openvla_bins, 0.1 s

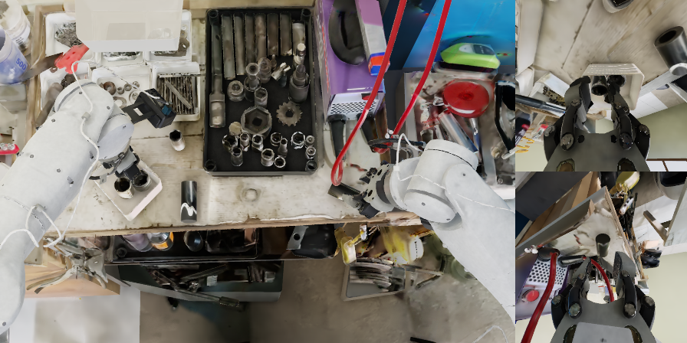R 181 36 1137, -30 9 95, -43 88 -22, 39. L -239 -9 1167, 0 27 96, 68 71 -20, 29. Camera 1166, 0 -28 -96

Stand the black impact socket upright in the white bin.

128 128 128 128 128 128 84 128 128 128 128 128 128 89
